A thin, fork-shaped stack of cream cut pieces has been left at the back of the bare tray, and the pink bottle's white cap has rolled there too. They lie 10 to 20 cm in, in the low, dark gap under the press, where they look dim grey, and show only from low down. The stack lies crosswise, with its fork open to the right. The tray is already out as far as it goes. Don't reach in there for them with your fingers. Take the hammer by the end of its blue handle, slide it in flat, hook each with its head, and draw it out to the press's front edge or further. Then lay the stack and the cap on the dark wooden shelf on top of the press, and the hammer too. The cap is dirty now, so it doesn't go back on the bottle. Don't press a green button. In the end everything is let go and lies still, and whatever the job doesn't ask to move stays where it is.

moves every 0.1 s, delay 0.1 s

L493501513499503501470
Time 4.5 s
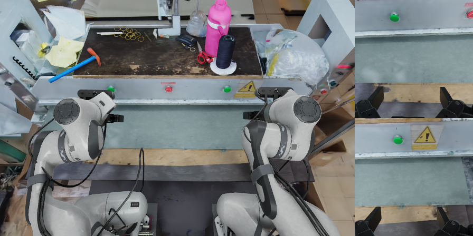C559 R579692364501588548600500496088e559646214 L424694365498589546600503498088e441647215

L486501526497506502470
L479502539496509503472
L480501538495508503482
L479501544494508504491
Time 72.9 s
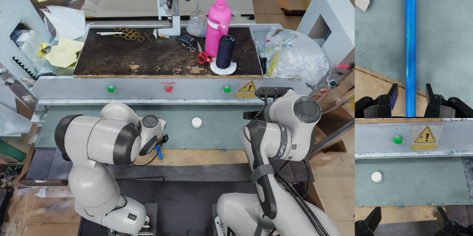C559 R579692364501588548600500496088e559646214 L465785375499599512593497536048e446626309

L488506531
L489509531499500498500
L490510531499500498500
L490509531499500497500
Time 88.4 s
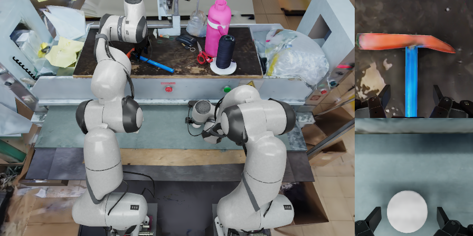C559 R525790413500595531600500499088e557641331 L448709471494599514548491587070e440652342

R499500503
L501500498
L501500498
hold
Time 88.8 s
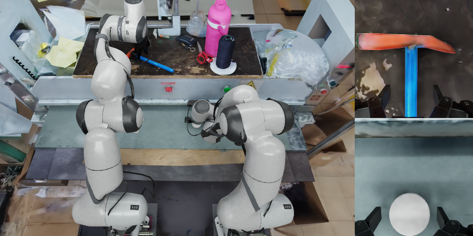C559 R524790414500595532600500499088e556642331 L448710471494599514548491587070e440652343

hold
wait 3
R500500499499500500460 L499499499500500500518
R500500499499500500460 L499500499500500500518
R500500499499500500460 L499500499500500500516
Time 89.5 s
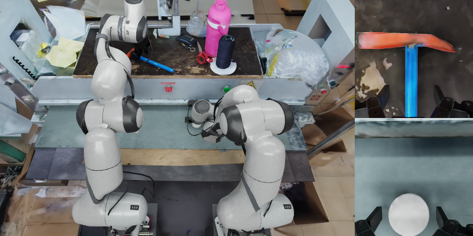C559 R524790414500595532600500499081e556642331 L448710471494599513548491587077e440652343

R500500499499500500460 L499500499500500500507
R500500499499500500460 L499500499
R501500499499500499460 L499500499
R502500499499500499460 L499500499
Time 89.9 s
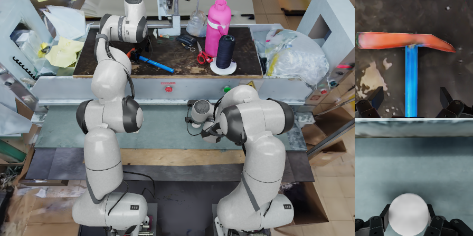C559 R524790414500595531600501499060e557642331 L448710471494599513548491587088e440652343

R502500500500500499460 L500500499
L500500499
L500500499
L500500499
L499500499
R501481498 L498481492500501500500
R500462496 L497462484500503500500
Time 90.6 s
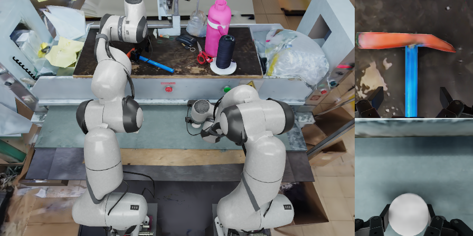C559 R524790414500595531600500498060e557641330 L448709471494599514548491587088e440652342

R497448495 L492462471500508501500
R496440493 L489470462501512501500
R496438490 L486484453500515502500
R499455489 L490496462500511501500
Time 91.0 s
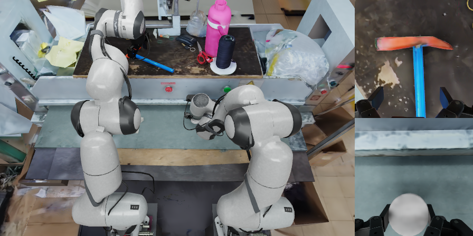C559 R522778415500595531600501498060e559636325 L446699465493599515555492583088e440645337

R499457489 L491503461500512500500
R498457490 L492506460501514500500
R496452492 L491507457501516500500
R498460493 L493504465502512499500
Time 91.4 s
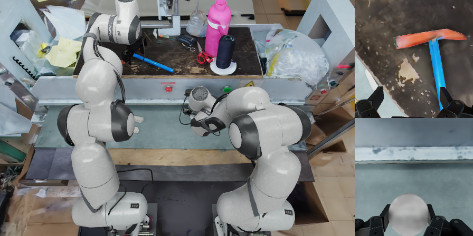C559 R520766415500595530600500498060e559630316 L442699455492599515565494576088e438635325

R498457494 L493502463502512499500
R498455494 L493501461502514499500
R497450495 L492502458502516499500
R499459496 L494502466502512499500
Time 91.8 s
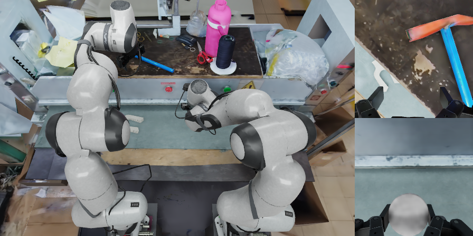C559 R517755414500595530600501499060e558626308 L439699445492598516575495566088e437629315

R498457497 L493502465503512499500
R497455499 L493502464503514499500
R496449500 L491502460503516499500
R497458501 L493501468503512499500
